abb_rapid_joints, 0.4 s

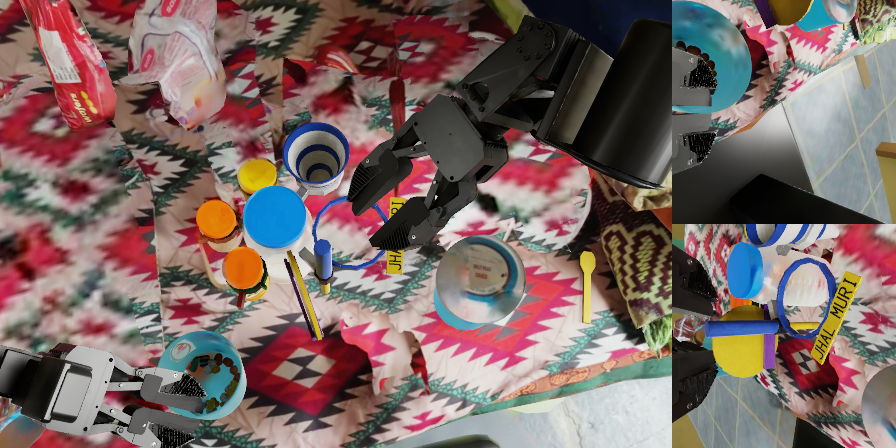R joints -67 -61 69 -114 141 -28 -63, 375 -84 251, -20 67 -71, -97 -23 6, 31. L joints -78 80 -108 -120 27 -8 -57, 233 157 159, -31 -66 -68, -90 44 -2, 6. Camera 158 6 865, 34 -8 -94, -23 -97 0
T_ROB_R: MoveAbsJ [-67.2,-60.6,69.2,-114.2,141.4,-28.4,-63.5], vmax, fine, tool0;
T_ROB_R: g_MoveTo 31.2;
T_ROB_L: MoveAbsJ [-77.7,79.8,-107.8,-119.6,27.3,-8.4,-57.2], vmax, fine, tool0;
T_ROB_L: g_MoveTo 6.5;

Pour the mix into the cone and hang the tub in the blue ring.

T_ROB_R: MoveAbsJ [-67.5,-63.1,68.6,-117.3,139.1,-32.7,-60.7], vmax, fine, tool0;
T_ROB_R: g_MoveTo 31.6;
T_ROB_L: MoveAbsJ [-80.0,81.1,-106.0,-123.1,32.1,-2.9,-57.4], vmax, fine, tool0;
T_ROB_L: g_MoveTo 0.0;
